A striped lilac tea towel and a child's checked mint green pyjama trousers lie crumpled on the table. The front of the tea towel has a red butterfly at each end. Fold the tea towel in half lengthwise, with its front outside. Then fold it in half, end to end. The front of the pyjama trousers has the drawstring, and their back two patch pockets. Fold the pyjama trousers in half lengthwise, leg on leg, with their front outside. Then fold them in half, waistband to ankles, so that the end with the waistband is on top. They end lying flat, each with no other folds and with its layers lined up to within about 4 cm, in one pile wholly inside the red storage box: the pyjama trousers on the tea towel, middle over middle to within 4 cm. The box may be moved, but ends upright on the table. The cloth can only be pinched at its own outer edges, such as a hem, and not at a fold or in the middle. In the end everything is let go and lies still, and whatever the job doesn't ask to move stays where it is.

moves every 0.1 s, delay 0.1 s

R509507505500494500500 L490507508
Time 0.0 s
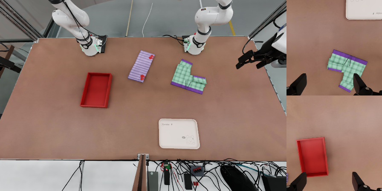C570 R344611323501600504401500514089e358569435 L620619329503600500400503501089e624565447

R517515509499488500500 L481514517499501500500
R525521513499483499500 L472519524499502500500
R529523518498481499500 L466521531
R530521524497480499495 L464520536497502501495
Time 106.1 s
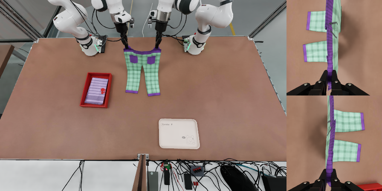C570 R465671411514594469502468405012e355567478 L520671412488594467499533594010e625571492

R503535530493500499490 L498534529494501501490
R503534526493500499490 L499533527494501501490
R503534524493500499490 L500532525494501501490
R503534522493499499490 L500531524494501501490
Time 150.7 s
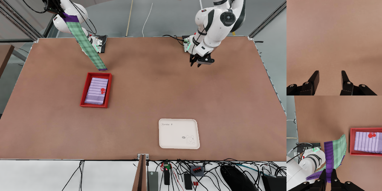C570 R389604404500599514496514401012e329575485 L591679375500600499401500516046e611571487

hold
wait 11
R500501486
R500502471
R501502457
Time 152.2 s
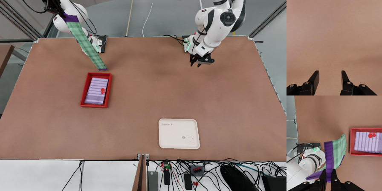C570 R389604402502599514495514401012e330574482 L591679375500600499401500516046e611571487

R502503447
R501504442
R501504440499498503490
R500507441499498504490
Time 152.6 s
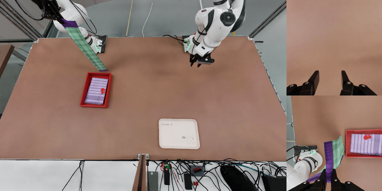C570 R390605389504599515494515401012e334571476 L591679375500600499401500516046e611571487

R499509443498497504490
R498514447498497503490
R497519450498497503490
R495525454498497503490
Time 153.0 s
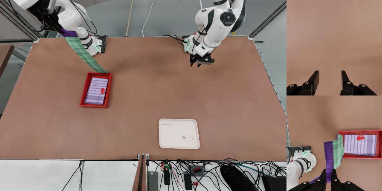C570 R391610376504599515494516401012e340568468 L591679375500600499401500516046e611571487

R494530457498497503490
R494533458498497503490
R494536459498497503490
R494538459498497503490
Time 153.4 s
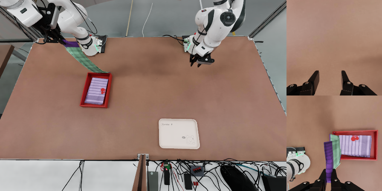C570 R391617366504599515494515401012e344567463 L591679375500600499401500516046e611571487

R494538460499497503490
R494537459499497503490
R495536458499497502490
R496536457499497502490
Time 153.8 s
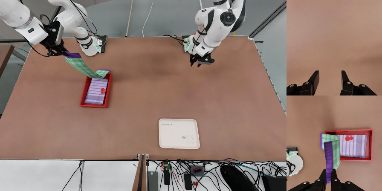C570 R390628355502599514493514401012e349566456 L591679375500600499401500516046e611571487

R497535457499497501490
R499533457
R499532456
R499531455
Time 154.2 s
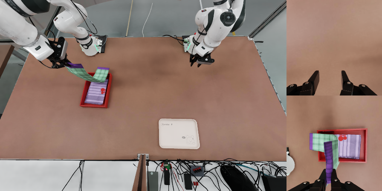C570 R390637346502599514494514401012e355566450 L591679375500600499401500516046e611571487

R498531454
R497532454
R496532453
R495533453
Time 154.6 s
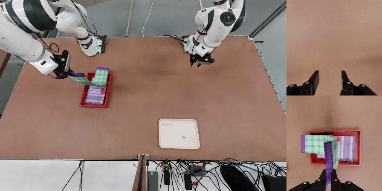C570 R391645335502599514494514401012e363567441 L591679375500600499401500516046e611571487

R494533452
R492534451
R492534451
R491533450
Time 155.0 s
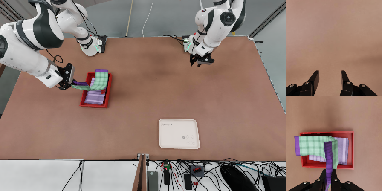C570 R392654324502599514494514401012e372571432 L591679375500600499401500516046e611571487

R491532450
R491527450
R491522453
R491518459
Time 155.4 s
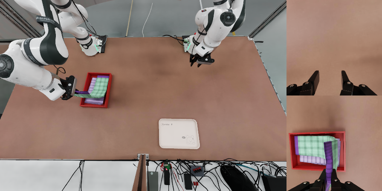C570 R392662311501599513494513401012e380577421 L591679375500600499401500516046e611571487

R491513471
R491510477
R491508480
R491507481
